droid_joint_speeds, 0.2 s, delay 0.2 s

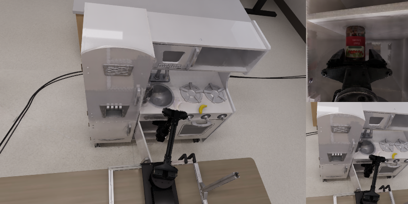R joints -14 56 37 1 -73 0, 358 -88 -186, 91 -23 -33, 24 97 -1, 52. Camera -197 253 876, 52 -24 -82, -14 -97 20

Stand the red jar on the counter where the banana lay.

[0.01, -0.04, 0.04, 0.00, -0.01, 0.01, 0.43]
